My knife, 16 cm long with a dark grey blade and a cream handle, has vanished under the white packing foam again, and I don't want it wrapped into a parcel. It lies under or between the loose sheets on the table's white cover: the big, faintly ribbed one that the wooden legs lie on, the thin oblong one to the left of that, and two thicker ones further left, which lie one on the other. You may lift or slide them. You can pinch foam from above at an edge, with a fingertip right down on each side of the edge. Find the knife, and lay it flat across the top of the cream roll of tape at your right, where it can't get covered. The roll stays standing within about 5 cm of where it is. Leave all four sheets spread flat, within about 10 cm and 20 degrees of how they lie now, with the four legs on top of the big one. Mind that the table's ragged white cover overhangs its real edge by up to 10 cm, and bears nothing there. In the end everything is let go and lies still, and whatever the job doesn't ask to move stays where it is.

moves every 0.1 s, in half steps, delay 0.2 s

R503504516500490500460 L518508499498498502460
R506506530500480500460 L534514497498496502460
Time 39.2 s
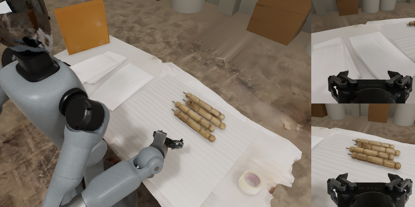C548 R524713390538557573588503452102e422679283 L365724520569560540550499414102e300687402

R514512555500462500463 L571526490496494502460
R518518575500448500481e687494474 L597538488494490504462
R527522584500442498492e714482489 L623542482494490506474
R527526584498442498500 L631542484494488506486e411420569
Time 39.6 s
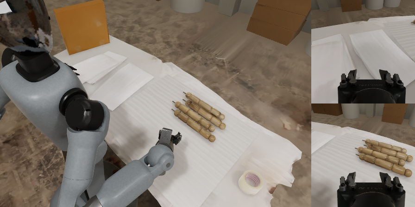C548 R525714400522557580596504471060e439680281 L374729520565564542555498417055e302688402

R531526584500442498500 L635544482494490506500
R531524584500440498500 L632572470489486513500e390380687
R533526584498442500500 L647592457483484515500e458434706
R537524585498442498500 L651598454483482517500e518486709
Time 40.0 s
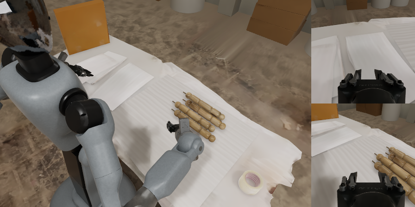C548 R527719421481556581598503521055e484678290 L399735521560565547562499422035e296683418

R539522585500444498500 L651596456485482519500e571530693
R535516590502448500500 L646590463487482519500e611562662
R528510574502462500500e571496645 L642576473489486515500e640580622
R522504554500476500500e554476602 L637562481493488511500e648582575
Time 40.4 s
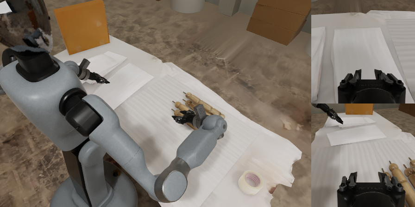C548 R530724438449556565580502560055e509679316 L425750515548574547572497431035e303685445

R516506519498488500500 L619554487495488508500
R507502508 L609550488493488509500
Re513478493 L578538492494492506500e596530523
Re517470491 L550524498498496504500e558506528
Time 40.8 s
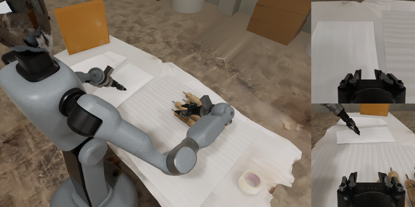C548 R532725444442556559573502569055e517677332 L451762511538579547579499438035e328699458

R504502496 L518514503
L508506499
hold
hold
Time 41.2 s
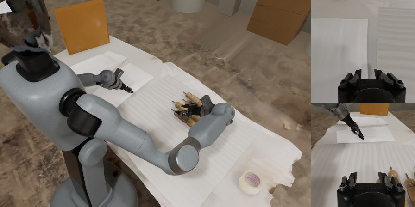C548 R532724444442556559572502569055e518675332 L457765511536580547580500439035e339702461

hold
hold
hold
hold
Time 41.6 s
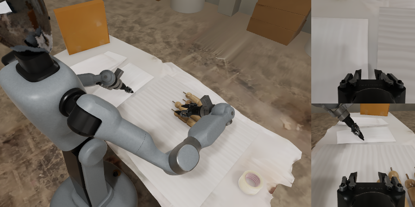C548 R532725445442556559572503569055e518675332 L457765511536580547580500439035e339702461

hold
L504512506
L509524511
L507530512e506482532
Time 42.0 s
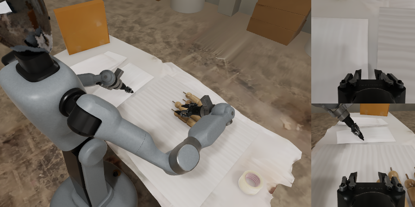C548 R532725445442556559572502569055e519674332 L458765511537580547580500439035e340701462

L505530510e503476540
L501526510
L498524502
L498514500e499488518
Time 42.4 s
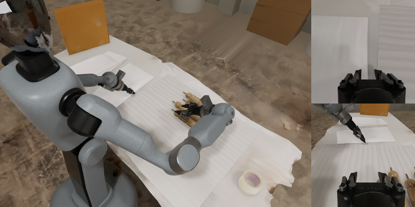C548 R532725445442556559572502569055e519674332 L459771513536580547580500439035e341699467

L498506498e497488518
L496504498
L496504498
L496506498
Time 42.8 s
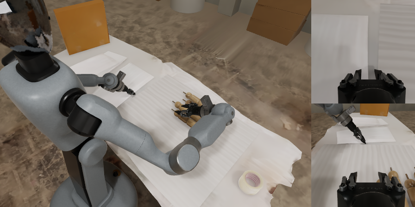C548 R532725445442556559572502569055e519674332 L460772513537580548580499440035e341697469

L496506498
L496504498
L496504498
L496504498
L496504498
L496504498
L498504498
L498504498
L498504498
L498504498
L498504498
L498502498
L498502498
L498504498498500500466
L498504498498500500466
L502502494498500500477
L498502500500500500492
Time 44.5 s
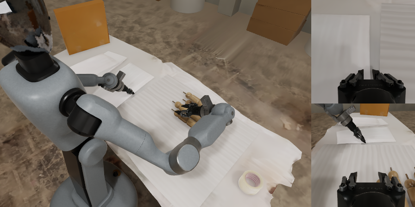C548 R532725445442556559572502569055e519674332 L459772513536580547580500440016e341697469

L500502500500500500492
L500502498500500500492
hold
hold
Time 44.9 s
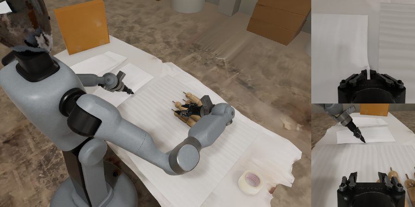C548 R532725445442556559572502569055e519674332 L459772513537580547580499439009e340697469

L506484494496500494492
L509468491491500489492
L542454471489500485492
L573444456493498485492e533498517
L601456430495500488492e569512511
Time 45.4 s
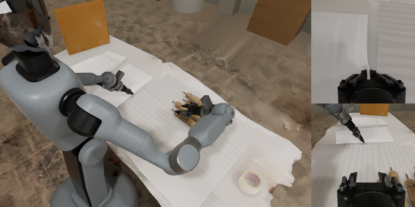C548 R532725445442556559572502569055e519674332 L460771510539582543580494440009e340697469

L609472425502502494492
L614484415
L608486421
L599498434506498502492
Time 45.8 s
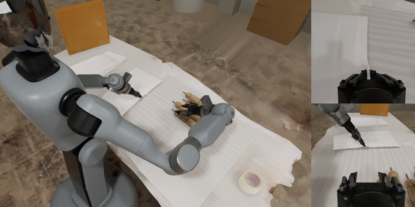C548 R532725445442556559572502569055e519674332 L480766492543581540579488440009e356701466

L590514441511498509492
L561522461511500511492e594492491
L539520481511500509492e567484505
L519506507508498505492
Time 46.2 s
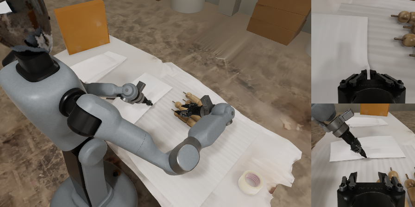C548 R532724445442556559572502569055e519674332 L497770478539581544579495439009e375705460

L514492501
L508488505
L508488505
L508488505
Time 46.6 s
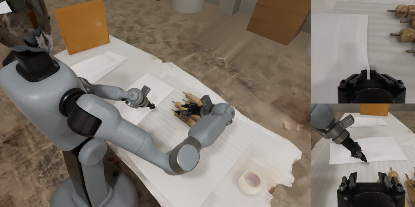C548 R532724445442556559572502569055e519674332 L498772478535581547580500439009e381703460

L508488505
L508490503
L506492502
L504494500
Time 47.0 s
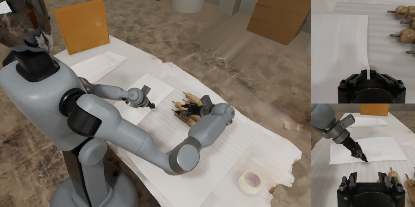C548 R532724445442556559572502569055e519674332 L499771479536581547580500440009e381703460

L502496502
hold
hold
hold
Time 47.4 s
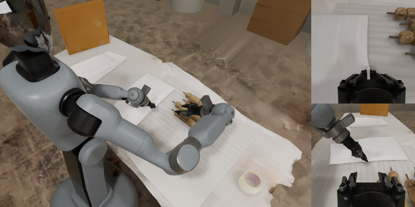C548 R532724445442556559572502569055e519674332 L499770479536581547580499440009e382703460

hold
L500500500500500500540
L500500500500500500540
L500500500500500500532
L500500500500500500513
hold
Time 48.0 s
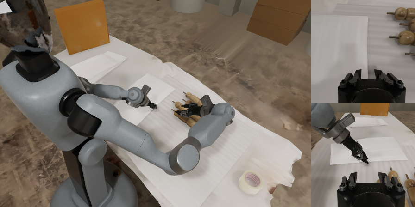C548 R532724445442556559572502569055e519674332 L499770479536581547580499440045e382703460

hold
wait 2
L500482500
L500462500
L475446508502510498500
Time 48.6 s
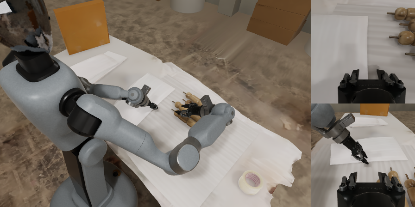C548 R532724445442556559572502569055e519674332 L499769479536581547580500440048e380703462

L445442514502520496500e425472570
L404468526502530496500e371456590
L388486525504540494500
L370506526504542498500
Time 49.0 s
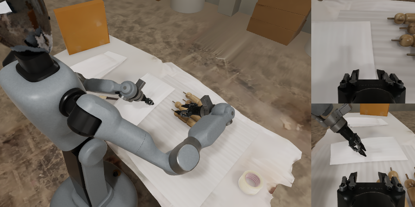C548 R532724445442556559572502569055e519674332 L489760483544579543571498430048e365697471

L371506520504542498500
L371504524504542496500
L369508522502540496500e358364531
L366510528502540498500
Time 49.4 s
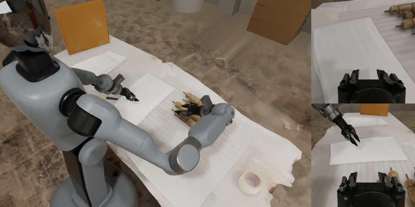C548 R532724445442556559572502569055e519674332 L463761490558576529546499411048e332678484

L366512532502540498500
L366512536500538498500
L360518537500538500500
L359518541502538498500
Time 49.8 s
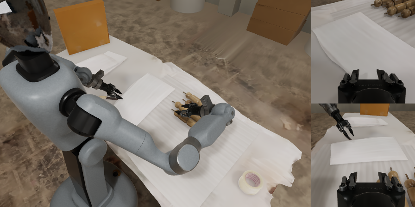C548 R532724445442556559572502569055e519674332 L438761495568573510517498402048e310652485

L359520543500536498500
L367520542500534500500
L375516546502532500500
L406514535502522500500
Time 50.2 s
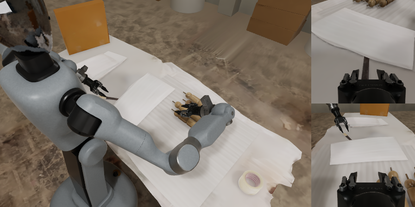C548 R532724445442556559572502569055e519674332 L412762500570570490487498401048e302638483

L432514527502512502500
L467508511
L485506507
L496504500
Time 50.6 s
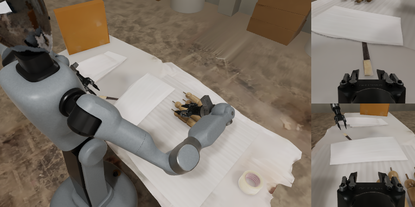C548 R532724445442556559572502569055e519674332 L398764505569570482475499403048e301636482

L496504498
L496504498
L498502498
hold
hold
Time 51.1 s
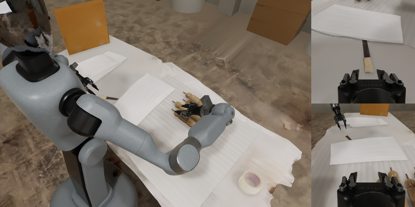C548 R532724445442556559572502569055e519674332 L398764505569570482475499403048e301636482

L510514493500494500500
L521528490500488500500
L525534480498488500500
L523532486498488500500
L513528491498494500500
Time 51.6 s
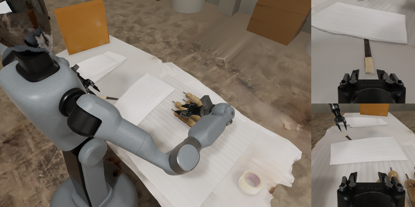C548 R532724445442556559572502569055e519674332 L400768504570570486481500402048e301638482

L504522494
L498512502
L496506502
L496506500
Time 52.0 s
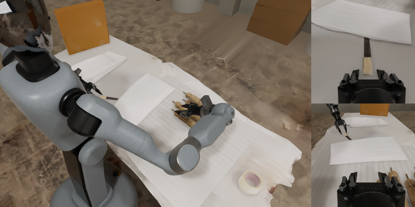C548 R532724445442556559572502569055e519674332 L403772503571570488484499401048e303641483

L496506500
L496506500
L496506500
L496506500
L496506500
L496506500
L496506500
L496506500
L496506500
L496506500
L496506500500498502460
L496506500500498502460
L494506496500500502464
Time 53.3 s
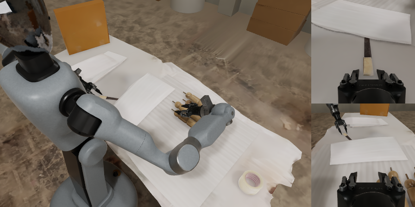C548 R532724445442556559572502569055e519674332 L404772503571570489485499401037e303641483

L494506496500500502475
L494506496500500502475
L494506496500500502475
L494506496
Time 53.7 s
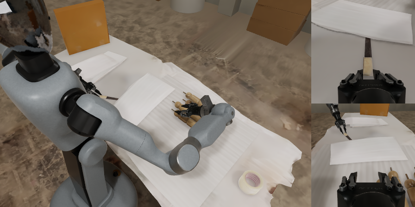C548 R532724445442556559572502569055e519674332 L404772504571570489485499401026e302640483

L494506496
L494506496
L494506496
L494506496
L494506496
L494506496
L494506496
L494506496
L494506496
L494506496
L494506496
L494506496
L480494500
L464484501
L472438504
Re513474493 L498396504
R485504511e515472493 L566406495502512494490
R471510518496498496500 L619438479500524494490
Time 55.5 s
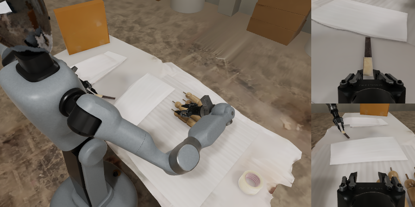C548 R532724445442555559573502569055e519674332 L397766503569572489485498401026e301636482

R433508547496496496500 L646454473500526494490
R409510567498494496500 L643462481502524496490
R382512579498490496500 L641468479502526496490
R378516580496492496500 L641468483502524496490e568598527
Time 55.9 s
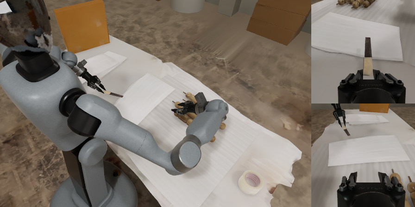C548 R522727453443559557572502569055e520673333 L421755497566571476468497405026e306642484

R374514584498492496500 L641468487502522496490e582598524
R378512584498492496500 L639468485502522494490
R376512582496490496500 L629470488502522496490
R378514582496490496500 L620472491502520498490
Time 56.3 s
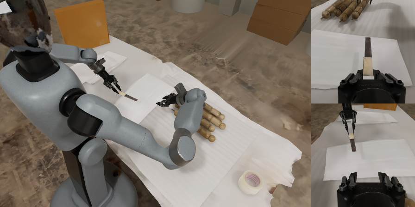C548 R502731468444563553570502572055e518678341 L445752491561571465452498412026e319658490

R393512570498492496500 L586480495502514498490
R410514557498494496500 L558486500500508498490e557524506
R439520541 L525494506e526516500
R454524530 L514490505
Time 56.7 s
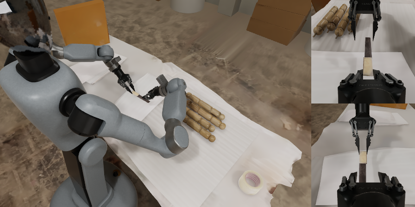C548 R480734483444567548566501575055e515683355 L466748488556571457441498419026e338667494

R469530520e480518522 L503494508
R469530516e479520520 L502492506
R479520508 L504492504
R490508501 L502494504
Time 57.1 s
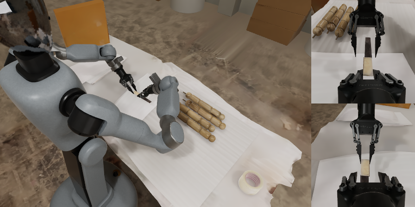C548 R471739490444567548565501576055e511686362 L468748488556571457440498420026e341669494

R496504498 L502496502
R496502498 L502496502
R496502498
R496502498
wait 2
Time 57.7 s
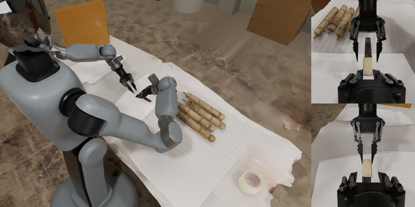C548 R470740490443567548565502576055e510687362 L468747488556570457441498420026e341669494

hold
hold
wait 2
R500500500500500500460
R500500500500500500460
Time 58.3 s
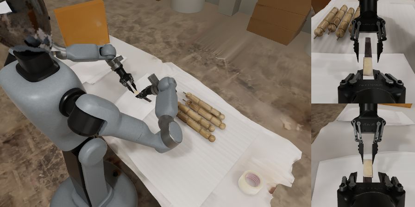C548 R470740490443567548565502576055e510687362 L468747488557570457441498420026e341669494

R500500500500500500460
R500500500500500500474
R498502500500500500475
R498502500500500500475
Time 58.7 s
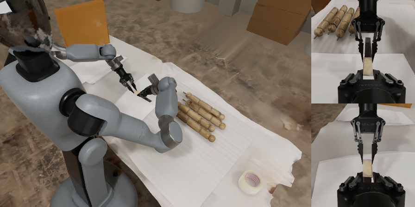C548 R470740490443567548565501576025e510687362 L468747488557570457440498420026e341669494

R498500498500500500475
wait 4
L500500500500500500515
L500500500500500500515
L500500500500500500512
hold
hold
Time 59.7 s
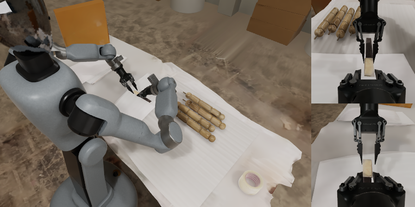C548 R470740490443567548565501576025e510687362 L468747489557570457441499420038e341669494

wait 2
L490486507
L481472514
R517498489 L459450535
R532498475 L440438549
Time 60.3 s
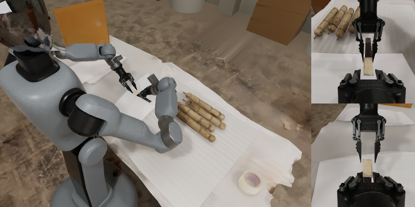C548 R470740490443567548565501576025e510687361 L466744490556570457441498420039e338667495

R564498449 L437466561502492500500
R581496428 L444500556502484500500
R597500408498526500490 L491528511500462504500e452512472
R597500400500548500490 L540534477500444506500e465534467
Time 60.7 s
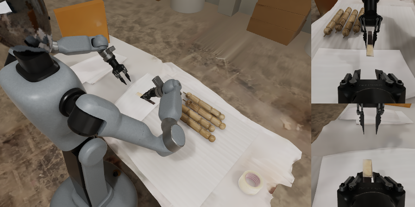C548 R481739480443567548565501576025e512685350 L454738502559571461445499416039e330663493

R587504385500556500490e468492322 L567534435500444504500
R581502385498558500490e455482329 L571534434500444504500
R577500386500560502490 L573532430500444504500
R579500386500560500490 L573532434500442504500
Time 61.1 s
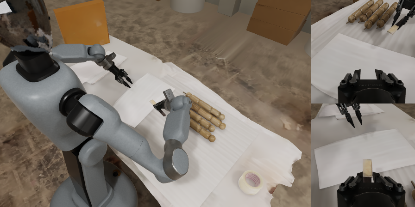C548 R501739463463567564587501549025e511682325 L463745500566574488483499401039e326668489

R579504382498560500490 L574538440501438508500
R579502384498558500490 L577548434497432510500e621582483
R577502384498554500490 L581552428495426510500e644614449
R579502386498552500490 L582554425495424510500e664626417
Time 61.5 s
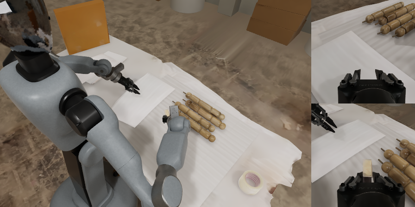C548 R522738440495566575600502505025e501671297 L476751493565575514522499402039e337678486

R580504388498540500490 L579558426493424513500e677614396
R582504387498532500490 L575558428493426511500e678590388
R589504385496532498490 L554542448494450506500e626544420
R589506383496532498490 L528534476496468506500
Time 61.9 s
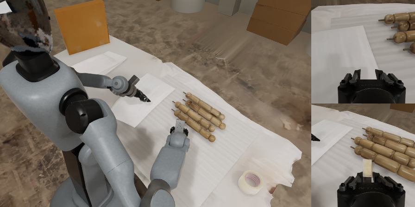C548 R542738414522566571595502468025e491658281 L494760479545579542571498429039e367697473

R589504385500532500490e431510467 L510516499500484504500
R589502385500532502490e436516473 L506506498
R593502382498534500490 L498502506e504488520
R594500386500534500490 Le506484524
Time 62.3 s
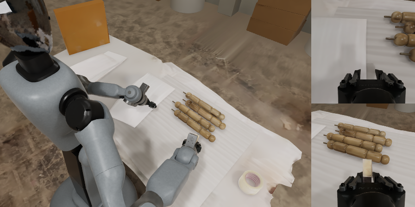C548 R558738393536567565587502451025e482656275 L497764476537581547580499439039e381702463

R591504385500532500490 L500498504
R591504383498532500490
R591502383498534500490
R591500385500534500490
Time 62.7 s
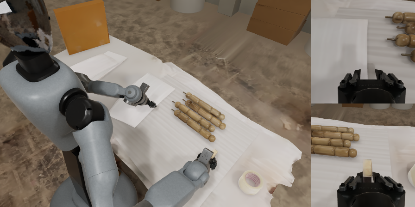C548 R580738367551567554571502430025e474658272 L497764477536580547580499440039e382700466

R586500391500530500490 Le504486520
R584500397500528498490 Le504486520
R562500425500522498490 L498498504
R542500449500516500490
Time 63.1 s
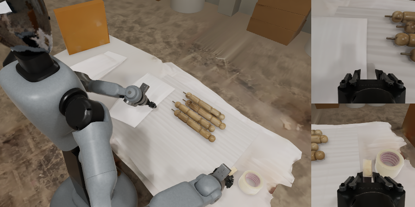C548 R595738347560567543557502418025e473660272 L497764476536581547580499440039e382699467

R520498476500508500490
R509498491
hold
hold
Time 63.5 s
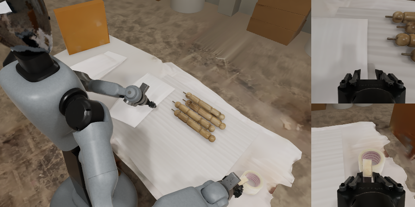C548 R602739337564567537549502413025e474661273 L497764477536580547580499440039e382699468

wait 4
R517500507 L504512506
R531502514 L509526509
R562504527 L507532512
R585510538 L507530508
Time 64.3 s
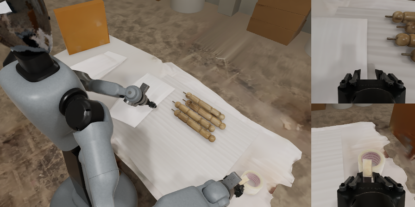C548 R605739339564567537549502413025e479662276 L498767478536580547580499440039e382699468

R602508544 L504526504
R606512544 L500522500
R579520530 L498514498
R547528514 L500506498
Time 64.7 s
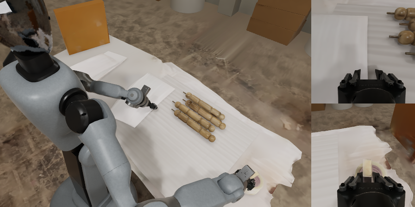C548 R621741347564567537549502413025e491663283 L499771479536580547580499440039e383699468

R516532505 L500506498e505490512
R502528502 L500504498e505488514
R500514500 L498504498
R498508500 L498504498
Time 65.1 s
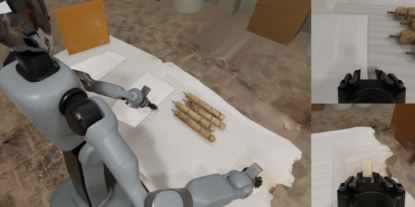C548 R629746349564567537548501413025e499666291 L499772479536580547580499440039e384698468

R498502502 L498504498
L498504498
L498504498
L498504498
L498504498
